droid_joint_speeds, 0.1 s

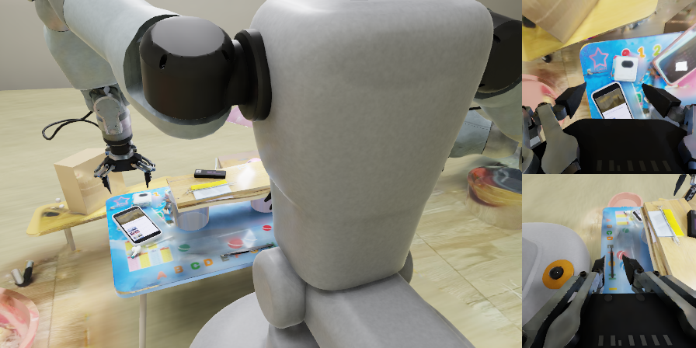R joints -52 40 -2 122 11 -30 -56, 279 -4 128, 0 76 -65, 100 -1 0, 29. L joints 127 63 -47 -81 -149 26 -8, 561 292 58, 19 -2 -98, -12 -99 0, 92. Camera -473 299 663, 81 -30 -49, -35 -94 0

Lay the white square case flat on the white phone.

[0.00, 0.00, 0.00, 0.00, 0.00, 0.00, 0.00, 0.67, 0.07, 0.21, 0.03, 0.10, -0.17, -0.03, 0.00, 0.00]
